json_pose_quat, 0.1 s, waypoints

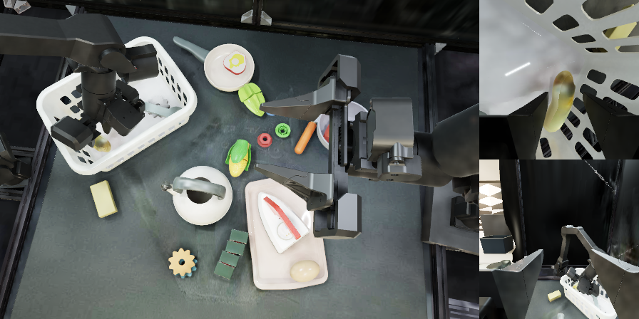R -1 -30 391, 0 99 13, 100 0 -1, 61. L 91 302 45, -41 26 -88, -82 32 48, 44. Camera -115 -6 712, 27 1 -96, 10 -100 2
{"right": {"position": [-0.001, -0.030, 0.391], "rotation": [0.534, -0.467, -0.465, -0.530], "gripper": 0.061}, "left": {"position": [0.091, 0.302, 0.045], "rotation": [0.102, 0.536, -0.807, -0.228], "gripper": 0.044}}

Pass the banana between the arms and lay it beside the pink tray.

{"right": {"rotation": [0.532, -0.469, -0.463, -0.531]}, "left": {"position": [0.085, 0.306, 0.034], "rotation": [0.083, 0.586, -0.770, -0.237]}}
